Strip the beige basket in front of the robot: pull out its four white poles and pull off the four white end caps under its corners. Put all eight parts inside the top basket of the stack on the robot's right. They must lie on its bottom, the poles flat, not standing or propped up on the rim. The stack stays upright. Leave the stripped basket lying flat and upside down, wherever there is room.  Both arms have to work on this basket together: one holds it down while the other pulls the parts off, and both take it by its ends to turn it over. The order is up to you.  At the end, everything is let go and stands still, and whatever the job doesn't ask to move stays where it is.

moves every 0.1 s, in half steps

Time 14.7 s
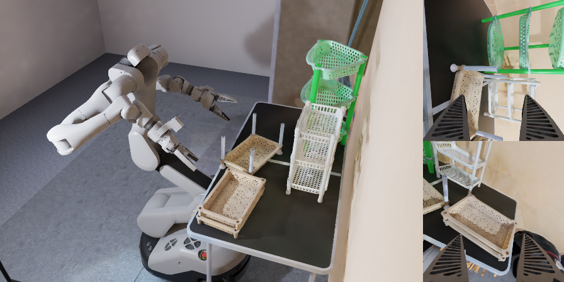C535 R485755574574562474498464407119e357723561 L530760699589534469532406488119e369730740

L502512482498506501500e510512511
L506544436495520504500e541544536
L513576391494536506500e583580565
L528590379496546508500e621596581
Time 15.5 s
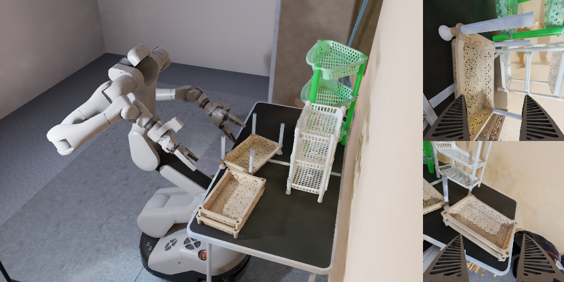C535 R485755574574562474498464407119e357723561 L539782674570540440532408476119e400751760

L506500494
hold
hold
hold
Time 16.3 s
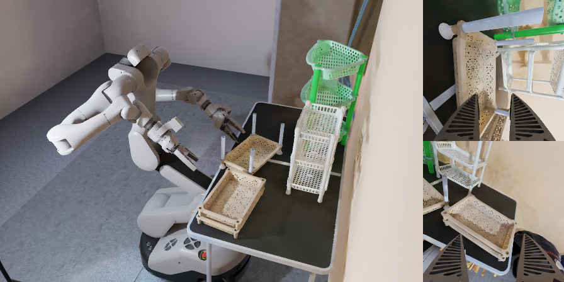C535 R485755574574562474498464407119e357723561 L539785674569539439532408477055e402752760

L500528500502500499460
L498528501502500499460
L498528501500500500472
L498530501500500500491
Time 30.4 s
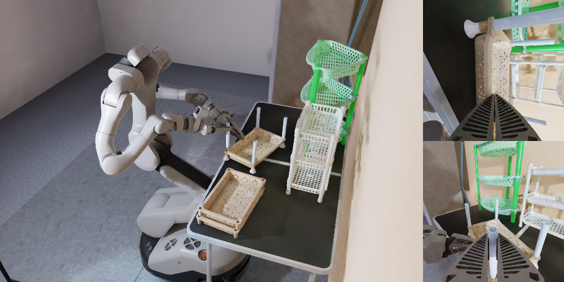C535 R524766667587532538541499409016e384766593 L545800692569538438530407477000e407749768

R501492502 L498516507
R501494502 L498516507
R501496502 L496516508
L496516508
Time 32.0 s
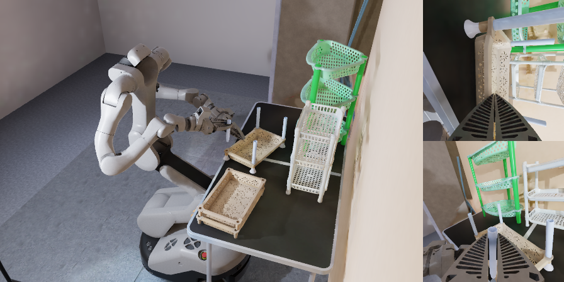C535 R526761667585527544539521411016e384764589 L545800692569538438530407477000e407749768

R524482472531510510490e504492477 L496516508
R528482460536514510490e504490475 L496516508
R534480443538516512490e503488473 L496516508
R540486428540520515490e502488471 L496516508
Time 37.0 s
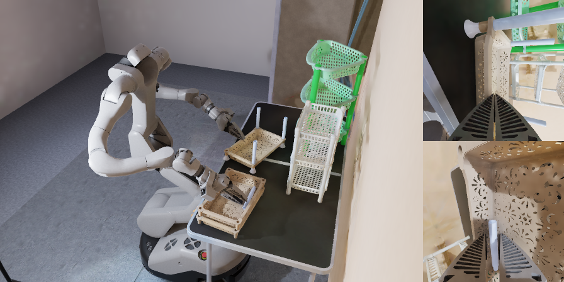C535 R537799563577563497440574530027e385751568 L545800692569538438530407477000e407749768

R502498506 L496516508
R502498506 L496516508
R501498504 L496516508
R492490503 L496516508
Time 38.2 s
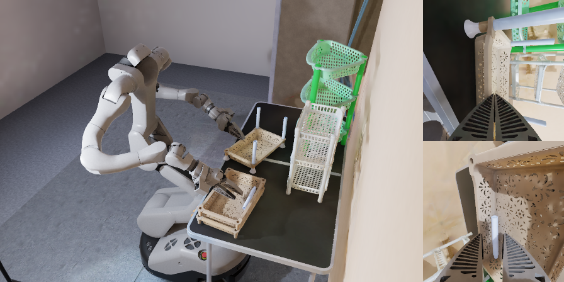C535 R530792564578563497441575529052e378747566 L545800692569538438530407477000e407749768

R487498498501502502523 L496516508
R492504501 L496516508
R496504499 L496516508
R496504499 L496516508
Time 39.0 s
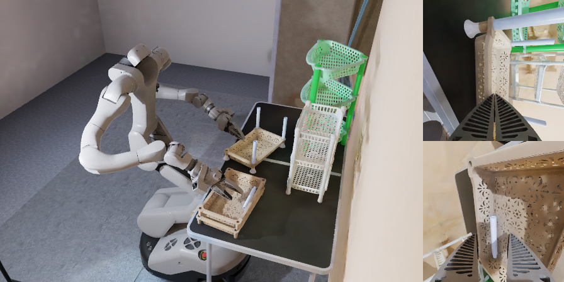C535 R528792564577563497440574530064e377747567 L545800692569538438530407477000e407749768

L496516508
L496516508
L496516508
L496516508
L496516508
R503498501499498498500e498500501 L496516508
R514494503496496495500e501506504 L496516508
R528486507490494491500e509512507 L496516508
R546474511486492486500e519518512 L496516508
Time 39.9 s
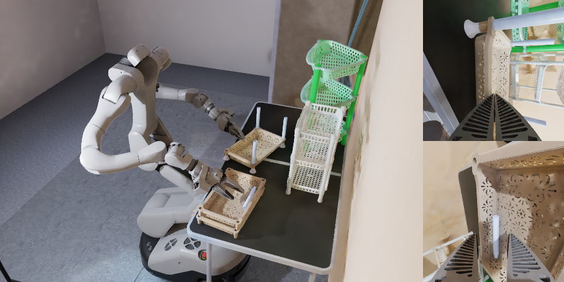C535 R531791565579561496442578525064e378748568 L545800692569538438530407477000e407749768

R564462519484488480500e526524514 L496516508
R575452530481486477500e534528517 L496516508
R584444544476482475500e542530521 L496516508
R591434563473478472500e549532523 L496516508
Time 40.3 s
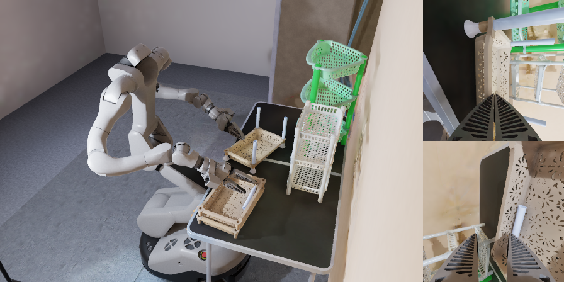C535 R545783572588548497453588507064e385753571 L545800692569538438530407477000e407749768

R595426585471474468500e556532524 L496516508
R595422610469470467500e563530526 L498516507
R594420634465466468500e572528529 L496516508
R587416658462462467500e579524529 L496516508
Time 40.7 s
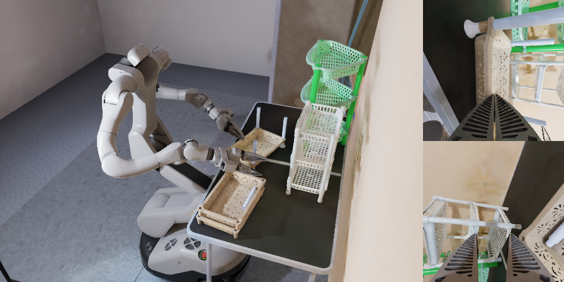C535 R563770595595529507474594477064e396759576 L545800692569538438530407477000e407749768

R577416683460458466500e583518529 L496516508
R563422703456454467500e586512531 L496516508
R546430715454452468500e588506532 L496516508
R529442726452452468500e588500530 L496516508
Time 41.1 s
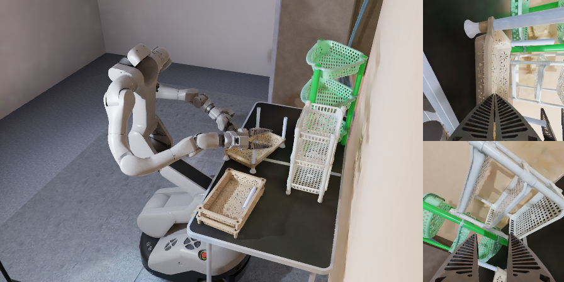C535 R573758636594514531506583445064e412761582 L545800692569538438530407477000e407749768

R510458726450452469500e588494530 L496516508
R495472719449452470500e585488529 L496516508
R481492705447452472500e582484527 L496516508
R472508685445456473500e577480525 L496516508
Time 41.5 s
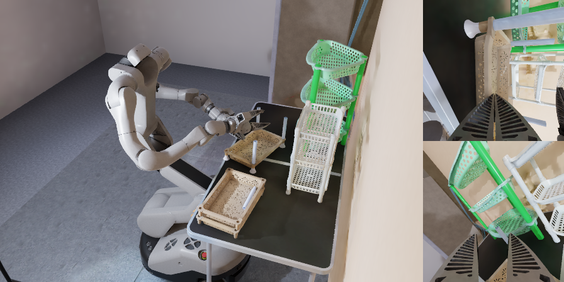C535 R570756679582513556541555427064e427759588 L545800692569538438530407477000e407749768

R467522661446460475500e572476523 L496516508
R465532638449462478500e565476521 L496516508
R468538612452468479500e558474519 L496516508
R474542586456472480500e551476518 L496516508
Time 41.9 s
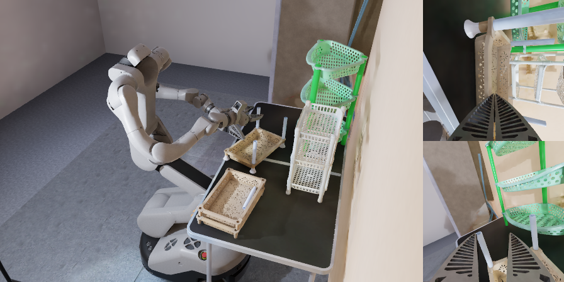C535 R563764705569523568565521427064e438755592 L545800692569538438530407477000e407749768

R479538565462478484500e542478515 L496516508
R486534543468484488500e534480511 L496516508
R489526529477488489500e524486508 L496516508
R495516517485492493500e515490505 L496516508
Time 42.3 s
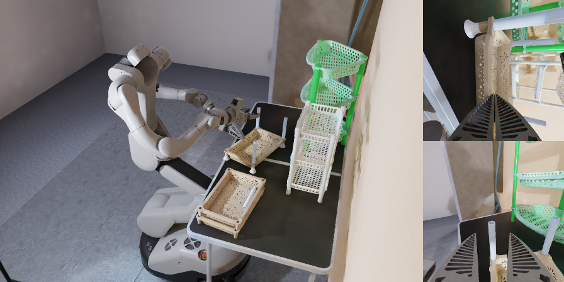C535 R560770713565531570573502432064e444752594 L545800692569538438530407477000e407749768

R498508507493496498500e508494504 L496516508
R501504502 L496516508
R500504500 L496516508
L498516507
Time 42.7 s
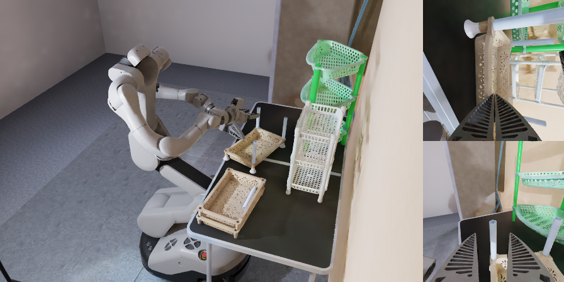C535 R560770714564531570574501432064e445752594 L545800692569538438530407477000e407749768

L496516508
L496516508
L496516508
L496516508
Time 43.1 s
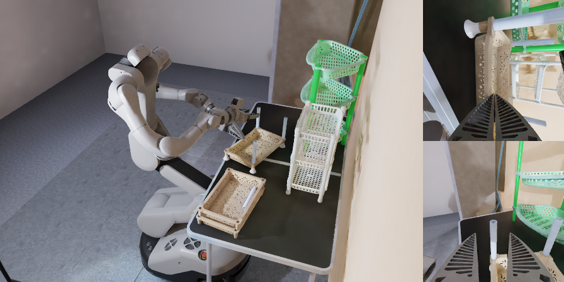C535 R560770714564532570574500433064e445752594 L545800692569538438530407477000e407749768

L498516507
L496516508
L496516508
L496516508
L496516508
L496516508
R507504508 L496516508
R516508515 L496516508
R519508523 L496516508
R520502525 L496516508
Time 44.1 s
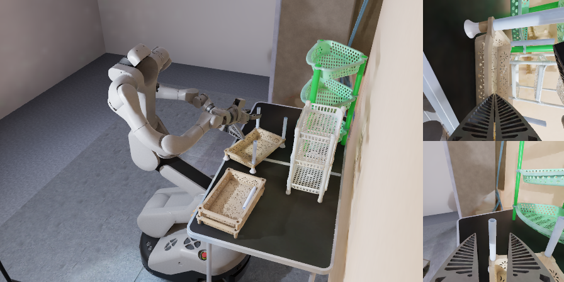C535 R563773716564533570574500433064e447751598 L545800692569538438530407477000e407749768

R520502525 L496516508
R520502525 L496516508
R520502525 L496516508
R520502525 L496516508
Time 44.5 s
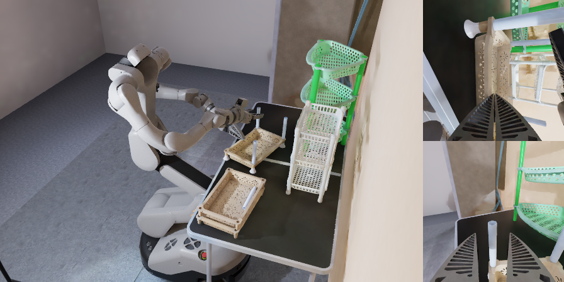C535 R566775720564533570574500433064e449751602 L545800692569538438530407477000e407749768

R517502524 L496516508
R516500522 L496516508
R509496514501500497460 L496516508
R505494507501500497460 L496516508
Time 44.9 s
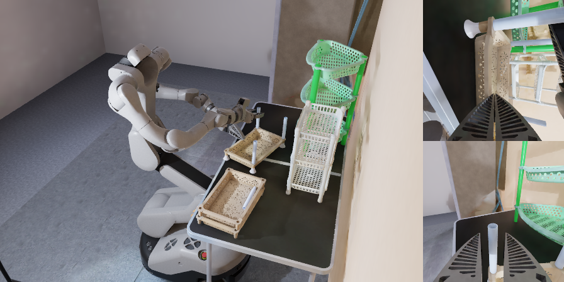C535 R569776724564532570574499433034e450750607 L545800692569538438530407477000e407749768

R501494502502500499460 L496516508
R501496502502500499480 L496516508
R501494502502500499485 L496516508
R501494502502500499485 L496516508
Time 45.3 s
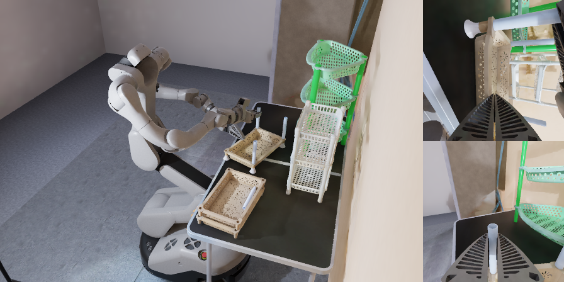C535 R569776724564532570574499433016e451750607 L545800692569538438530407477000e407749768

R501496502502500499485 L496516508
R501484502 L496516508
R500472500 L496516508
R500464500 L496516508
R501456502 L496518508
R501452504 L497518510
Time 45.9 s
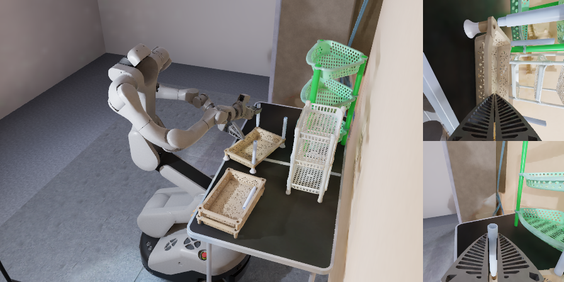C535 R569769724564531571574500433016e452749606 L545800692569538438530407477000e407749768

R501470497 L496516508
R502474495 L496516508
R502474495 L496516508
R502486495 L498516507
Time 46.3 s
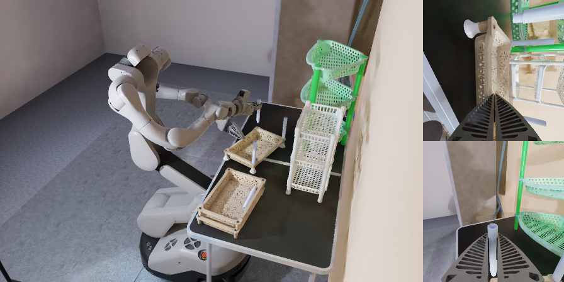C535 R569763724564531571574500433016e453747605 L545800692569538438530407477000e407749768

R501498496 L498516507
R501504496 L496516508
R501506496 L496516508
R501506496 L498516507
R502506495 L498516507
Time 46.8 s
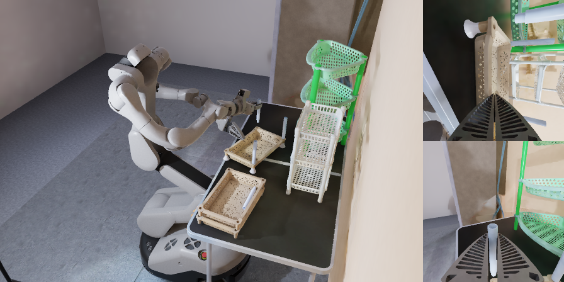C535 R569763724564531571574500433016e453747605 L545800692569538438530407477000e407749768

R501504497 L496516508
L496516508
L498516507
L498516507
L496516508
L496516508
L498516507
R501496497503500501490e500500500 L498516507
R505488490508504504490e494504496 L496516508
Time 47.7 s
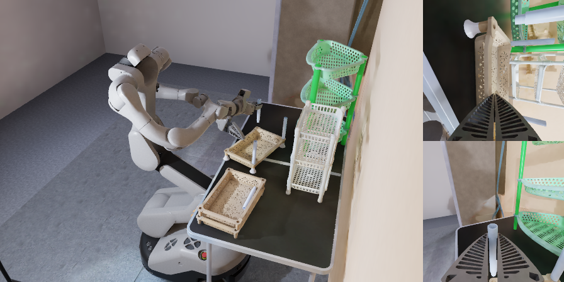C535 R569763723564531570574501432016e453747605 L545800692569538438530407477000e407749768

R509478478517508506490e488510490 L496516508
R514468463528514511490e477518485 L498516507
R521458441536518512490e467524480 L498516507
R526454420542524515490e459530475 L496516508
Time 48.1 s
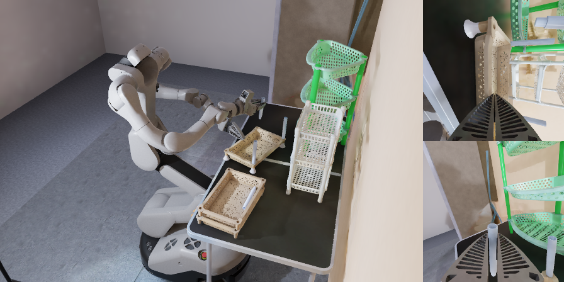C535 R574754714569522569565521427016e449750602 L545800692569538438530407477000e407749768

R533456392547530519490e451532471 L496516508
R538460365552534521490e443532467 L498516507
R538470335554538521490e435534462 L498516507
R534484307555542523490e428532460 L496516508
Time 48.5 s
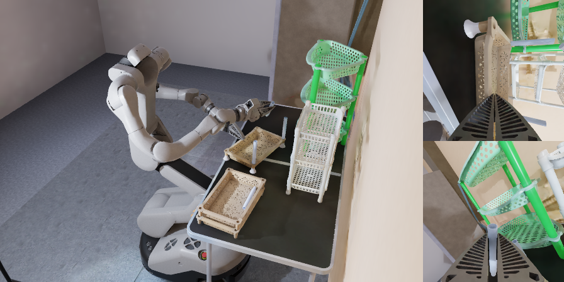C535 R582745684583509556542556429016e439756595 L545800692569538438530407477000e407749768

R527500282555544527490e423528458 L496516508
R513520266553548528490e418524457 L498516507
R495540259551548528490e411520456 L498516507
R476556258551548530490e409514454 L496516508
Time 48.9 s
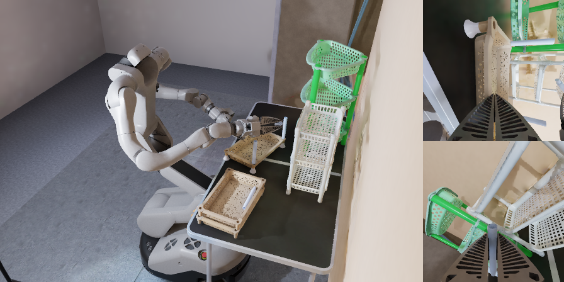C535 R585745643594509533512583445016e426760587 L545800692569538438530407477000e407749768

R456570263548548532490e407506455 L496516508
R436582278546546532490e408500457 L498516507
R420588299542542534490e410492458 L498516507
R409592327538538535490e413486459 L496516508
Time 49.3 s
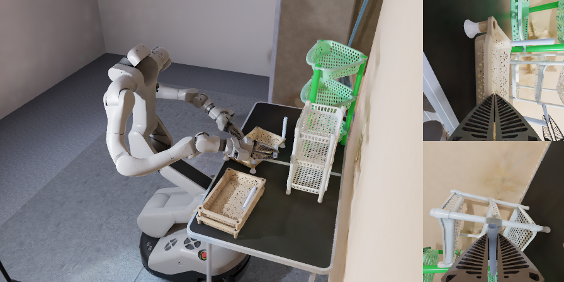C535 R573760593596526506475595482016e407759578 L545800692569538438530407477000e407749768

R401590357536534534490e417480460 L496516508
R396586385533530533490e422476462 L498516507
R395582411529524532490e428472467 L498516507
R398576435526520531490e436470470 L496516508
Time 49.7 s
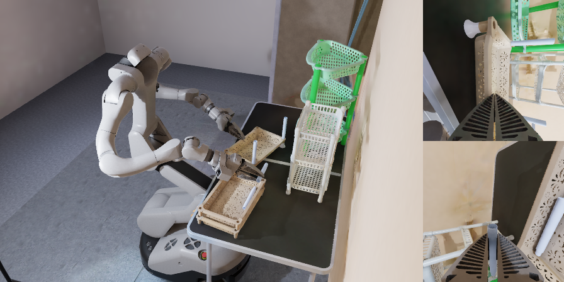C535 R554775571589546497454588510016e394754570 L545800692569538438530407477000e407749768

R403568456523518528490e445470471 L496516508
R411558471520514525490e453470477 L498516507
R422550484517510524490e463474480 L498516507
R436544494514508520490e471478485 L496516508
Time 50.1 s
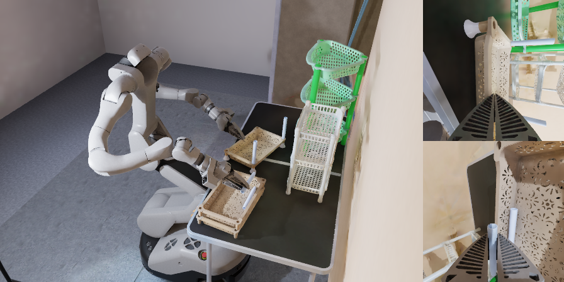C535 R539783566581559497443578525016e387749566 L545800692569538438530407477000e407749768

R452532496509506514490e479482489 L496516508
R470520498503504509490e485490493 L498516507
R485512499e493496498 L498516507
R494506500 L496516508
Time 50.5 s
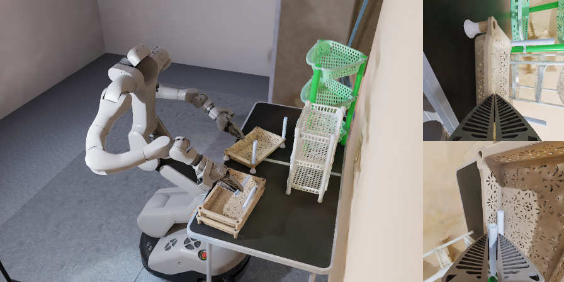C535 R533788566576565498439573530016e384747564 L545800692569538438530407477000e407749768

L496516508
L498516507
L498516507
L496516508
L496516508
L498516507
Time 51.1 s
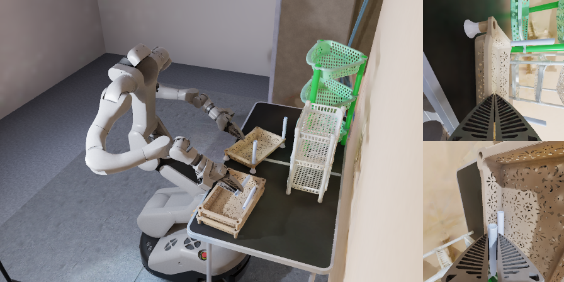C535 R533787566576565497439573530016e384747564 L545800692569538438530407477000e407749768

L498516507
L496516508
L496516508
L498516507
L498516507
L496516508
R500512500 L496516508
R500524500 L498516507
R500532500 L498516507
R501532502 L496516508
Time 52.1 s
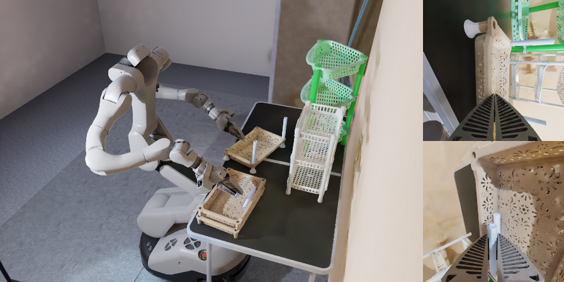C535 R533792566576565497439573530016e383748565 L545800692569538438530407477000e407749768

R501530502 L496516508
R501530502 L498516507
R501528504 L498516507
R501522504 L496516508
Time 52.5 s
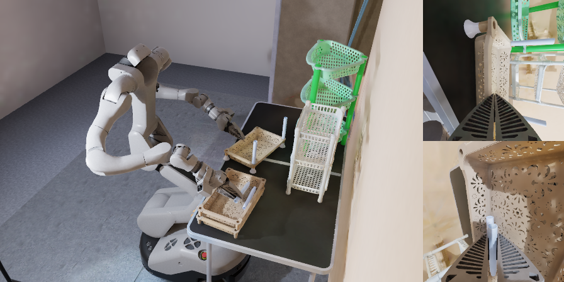C535 R533798566576565497439573530016e383749567 L545800692569538438530407477000e407749768

R501516502 L496516508
R501508502501500497514 L498516507
R501504504501498497513 L498516507
R501500504500498500512 L496516508
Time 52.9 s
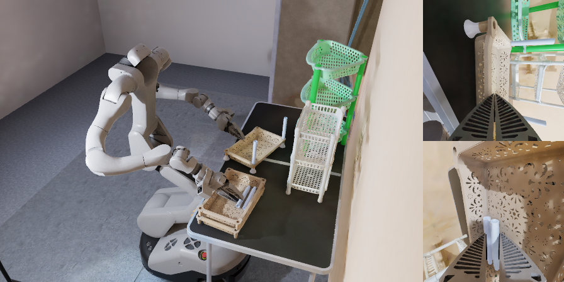C535 R533799566576565497439573530026e382750567 L545800692569538438530407477000e407749768

L496516508
L498516507
R504496499 L498516507
R502498499 L496516508
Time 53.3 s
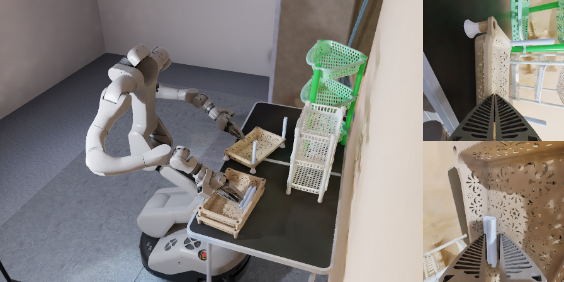C535 R533799566576565497439573530027e382750567 L545800692569538438530407477000e407749768

R492490501 L496516508
R483484500 L498516507
R473486501 L498516507
R470490505 L496516508
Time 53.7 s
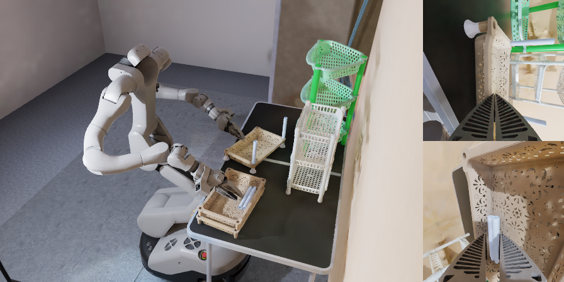C535 R530795566577564497440574530027e379748567 L545800692569538438530407477000e407749768

R470492505 L496516508
R470492505 L498516507
R479498506 L498516507
R481500507503500501538 L496516508
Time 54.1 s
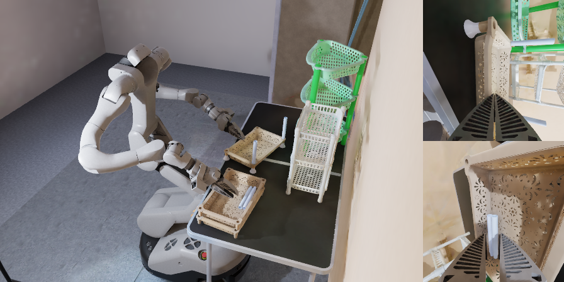C535 R526792566577564497439574530035e376746566 L545800692569538438530407477000e407749768

R482494502503500501538 L496516508
R486500503501500502522 L498516507
R492506507 L498516507
R495506504 L496516508
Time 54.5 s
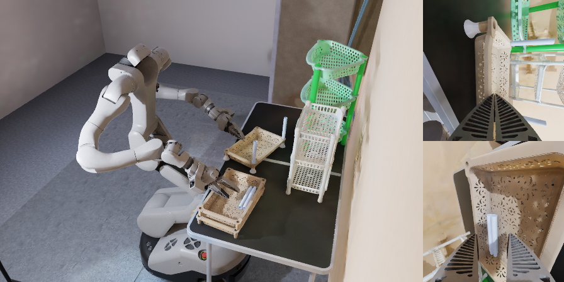C535 R525791566577564497439574530063e374745566 L545800692569538438530407477000e407749768

R496504501 L496516508
R496504501 L498516507
R496504501 L498516507
R498504501 L496516508
L496516508
L498516507
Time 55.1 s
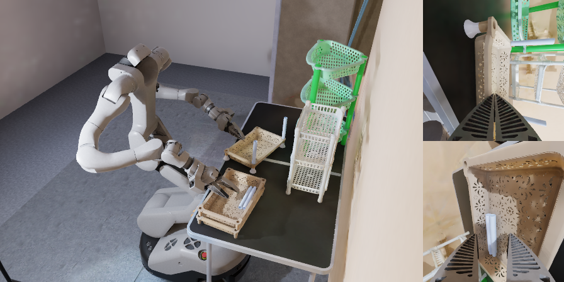C535 R524792567576565497439573530064e374745566 L545800692569538438530407477000e407749768

L498516507
L496516508
L496516508
L498516507
L501498504
L506480500
L508464499503502501500
L509452497503504497500
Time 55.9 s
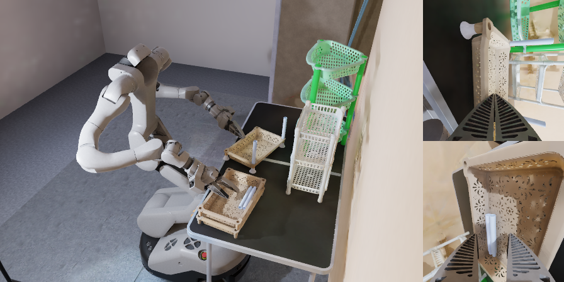C535 R524792567576565497439573530064e374745566 L545798693568541439532409475000e408748769

L512464491508512493500
L512476487512518491500
L517488483517524489500
L520492478520528486500
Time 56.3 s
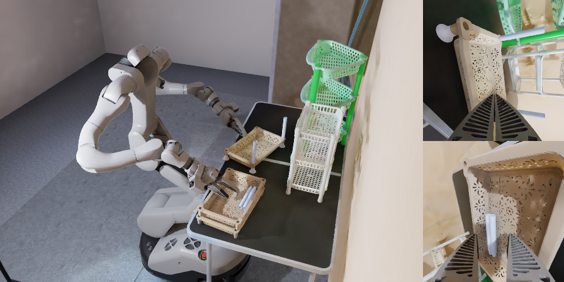C535 R524792567576565497439573530064e374745566 L547794690562543434522410462000e417746775

L522494479522532485500
L522494479523532487500
L522496479525532487500
L522496479524532485500
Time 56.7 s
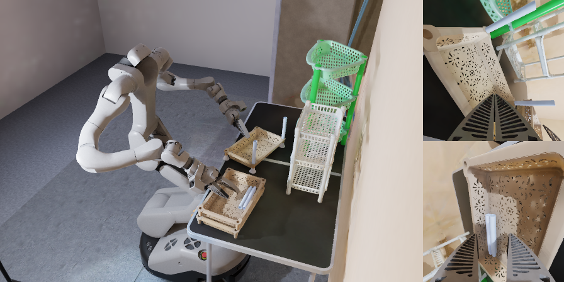C535 R524792567576565497439573530064e374745566 L551794686550549429505417445000e433742780

L524494478522532485500
L524494478522532485500
L525492480524532485500
L525492482524532485500
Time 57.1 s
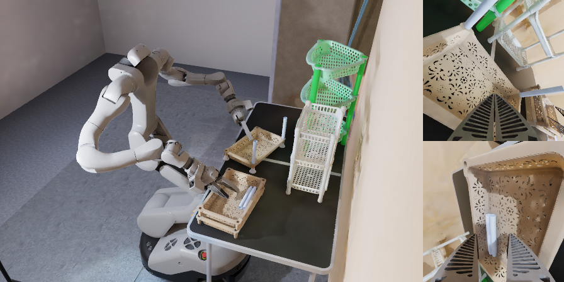C535 R524792567576565497439573530064e374745566 L554795681539557428484427434000e450737782

L526490484522530485500
L525488487519524487500
L521488488515520488500
L516492490512516491500e547460500
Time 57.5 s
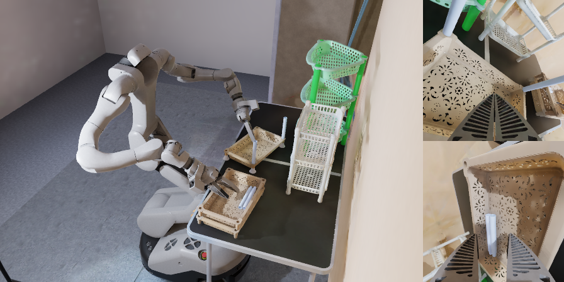C535 R524792567576565497439573530064e374745566 L556795679532563429469436429000e462731782

L514492493511514494500e541458502
L518492496510512492500
L519490495508510493500
L512494493509512495500
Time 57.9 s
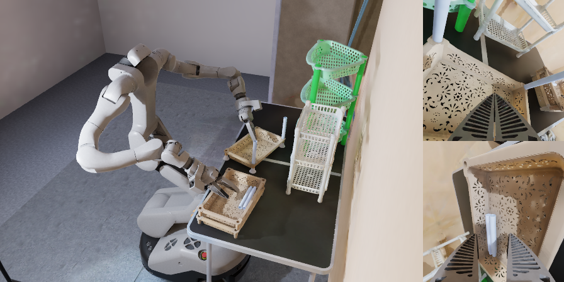C535 R524792567576565497439573530064e374745566 L558795677528567431461442428000e469725781

L511492496505508496500e523470500
L509490497e514470503
L508492497501502496500
L503492497
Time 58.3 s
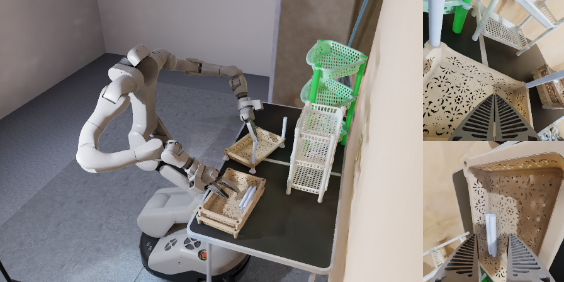C535 R524792567576565497439573530064e374745566 L559795677526568432456445428000e472721781

L503494497
L503496497
L503496497
hold
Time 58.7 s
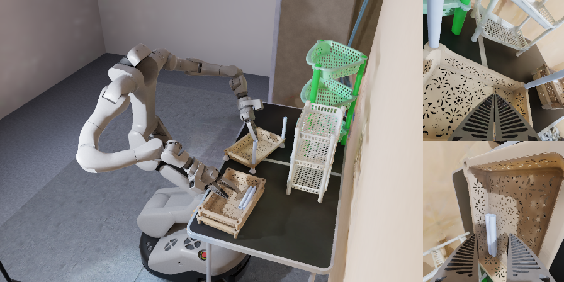C535 R524792567576565497439573530064e374745566 L559794677527568432456446429000e472720781

hold
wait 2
L498530501
L498558501
L496566501
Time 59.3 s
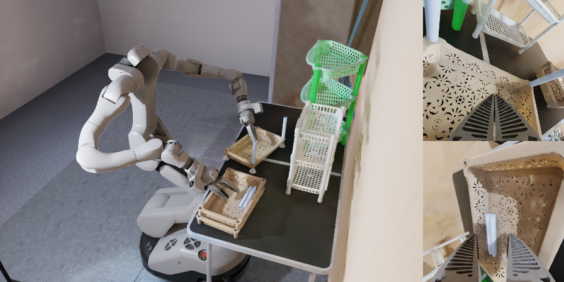C535 R524792567576565497439573530064e374745566 L559801677527568432455446429000e472722781

L498552501
L501528502
L501524502
L501528502
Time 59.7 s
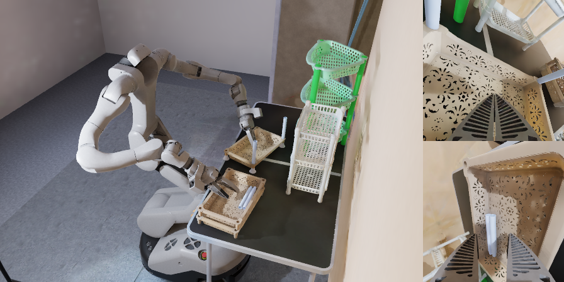C535 R524792567576565497439573530064e374745566 L559808677527568432455446429000e472725780

L501522502
L501514502
L501516504
L499514504
